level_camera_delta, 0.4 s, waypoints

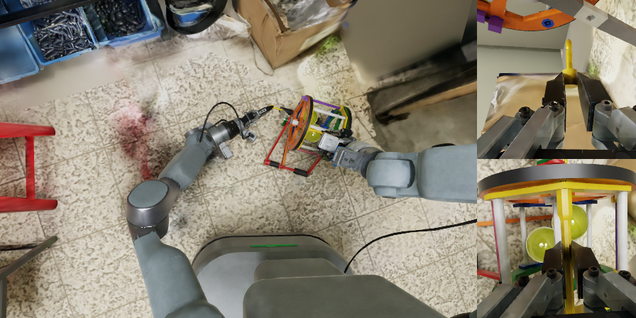R 339 807 121, -13 88 45, 24 -41 88, 8. L 201 942 230, 87 7 48, -2 99 -10, 12. Camera 1105, 9 100 5, 100 -9 0

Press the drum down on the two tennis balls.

R500500500500500500492 L505523496499501501488
